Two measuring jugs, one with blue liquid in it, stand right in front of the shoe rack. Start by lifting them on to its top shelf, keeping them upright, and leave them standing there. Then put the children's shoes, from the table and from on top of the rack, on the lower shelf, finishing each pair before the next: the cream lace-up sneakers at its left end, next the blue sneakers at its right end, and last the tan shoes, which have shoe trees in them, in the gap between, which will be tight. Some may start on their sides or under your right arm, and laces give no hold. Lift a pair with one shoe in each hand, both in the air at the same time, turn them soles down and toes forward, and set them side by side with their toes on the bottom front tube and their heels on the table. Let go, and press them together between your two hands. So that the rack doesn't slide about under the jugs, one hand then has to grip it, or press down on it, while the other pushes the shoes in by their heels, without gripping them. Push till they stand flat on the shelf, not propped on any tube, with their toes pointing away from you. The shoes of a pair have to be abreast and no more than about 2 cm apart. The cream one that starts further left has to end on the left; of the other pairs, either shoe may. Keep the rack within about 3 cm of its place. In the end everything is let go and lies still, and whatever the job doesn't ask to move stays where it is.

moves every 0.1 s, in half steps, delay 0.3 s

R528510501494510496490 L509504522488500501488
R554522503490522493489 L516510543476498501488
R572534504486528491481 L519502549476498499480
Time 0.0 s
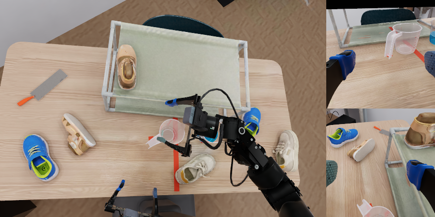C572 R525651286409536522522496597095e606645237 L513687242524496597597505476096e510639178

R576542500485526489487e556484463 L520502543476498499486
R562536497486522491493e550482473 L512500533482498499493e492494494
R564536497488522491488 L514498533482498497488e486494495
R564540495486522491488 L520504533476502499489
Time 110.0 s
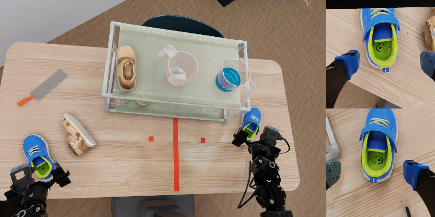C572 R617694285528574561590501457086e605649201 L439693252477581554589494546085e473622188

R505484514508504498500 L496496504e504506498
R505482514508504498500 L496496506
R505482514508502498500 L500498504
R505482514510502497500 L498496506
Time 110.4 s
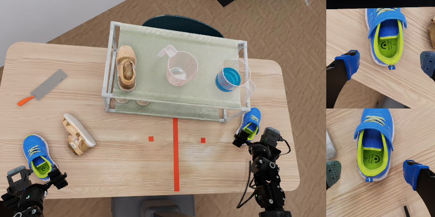C572 R618695284529575560589501455086e604649201 L437693250477581553588495547085e473622188

R505486512508502496500 L498498504
R502492508 L498498504
R502494506
R502496504
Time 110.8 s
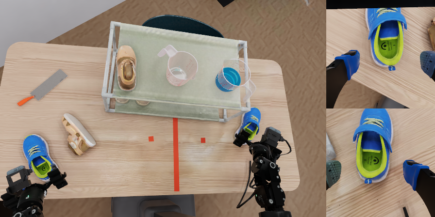C572 R619695284530574561589501455086e604649201 L437693251477581553588494547085e473622188

hold
hold
hold
hold
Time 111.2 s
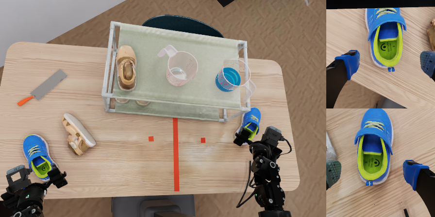C572 R619694285530573561589502454086e604650202 L437693251477581554588494547085e473623188

R502520508492504508500 L498522508498496498507
R503542516483508513500 L497542518496492496507
R505554522483508513500 L499558526496492494507
R503556526489504511500 L498560532500494494500
R501550520494502508500 L501550528
R501540514 L501538526
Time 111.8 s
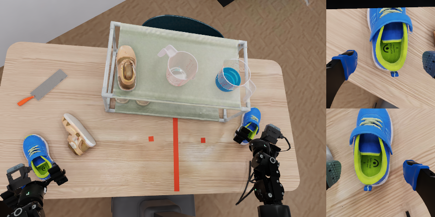C572 R620698287529578556587502451086e603650206 L435698252476583551586495550092e473626192

R498522508498500502460 L503518518502500500460
R496510504498500502460 L503506510500500500460
R496502502500500502460 L506502506500502500460
R496502500500500502460 L504502502500502500460
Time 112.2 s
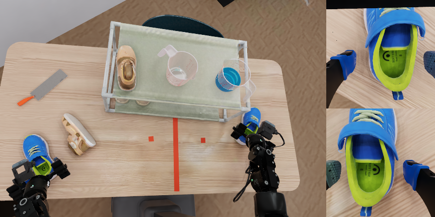C572 R621707290527581552586504449079e602652213 L434707255476584550585493552088e475632200

R496502498498500500460 L504502500500500500460
R496502498498500500460 L504502500500500500460
R496502500500498502460 L504504498500500500460
R492482492 L508484502
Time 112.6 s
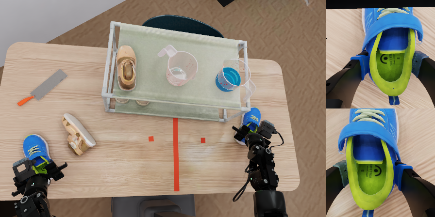C572 R621707290527581552586504449052e602652214 L434707256476583550585493552052e475633201

R491462485 L512462507
R491438479 L513438513
R495428474 L503420514
R503450482502500494490 L502446508
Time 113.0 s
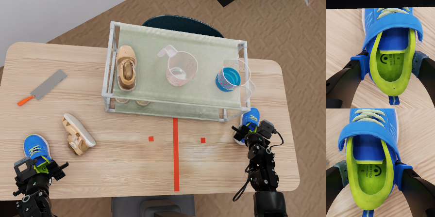C572 R619706290525582552586506450052e602651212 L436706257477584549585493553052e475632200

R509480490500500494490e499498488 L498478502
R508498494e494502496 L494496496
R506498498 L494496500
R504498500 L496496500
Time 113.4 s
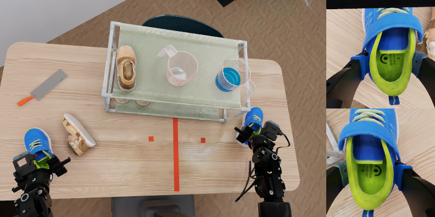C572 R617696287524582552586506450052e603651207 L439696259477583550585492552052e473627194

R506496500 L496496500
R506496500 L496494502
R504498500 L494494502
L496496502
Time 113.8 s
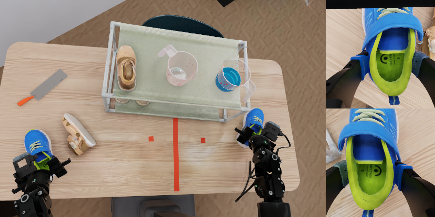C572 R617696286525582551586505450052e603651207 L439696259477584550585492552052e473627194

hold
hold
hold
R491506474500496500490 L526488505502506500490
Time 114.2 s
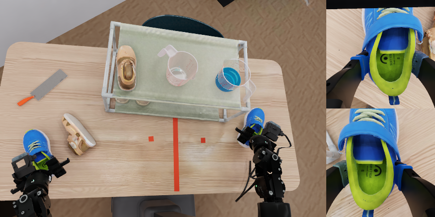C572 R618695286526582551586505449052e603650205 L438696259477584550585493552052e473626193

R481510447500492498490 L551478513504510500490
R466518430496488500490 L573476516504516498490
R456522428496486502490 L575480512502514498490
R457520438496488502490 L568484508502514498490
R447520443496486504490 L568488508502514498490
R437518451498482504490 L568492506502512500490
